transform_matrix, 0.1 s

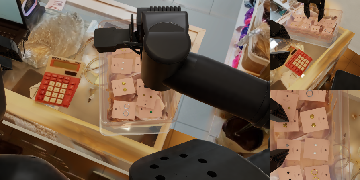R 391 -219 63, 10 0 -99, 99 5 10, 61. L 321 79 235, 18 -50 -85, -29 80 -53, 28. Camera 18 -186 731, 43 0 -90, 3 -100 1
right matrix: -0.045 0.994 0.101 0.391 0.999 0.045 0.005 -0.219 0.000 0.101 -0.995 0.063; gripper: 0.061
left matrix: -0.941 -0.286 0.179 0.321 -0.337 0.796 -0.503 0.079 0.002 -0.533 -0.846 0.235; gripper: 0.028

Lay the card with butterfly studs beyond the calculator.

right matrix: -0.044 0.996 0.081 0.382 0.999 0.044 0.005 -0.218 0.002 0.081 -0.997 0.061; gripper: 0.060
left matrix: -0.942 -0.286 0.178 0.321 -0.337 0.796 -0.502 0.079 0.002 -0.533 -0.846 0.234
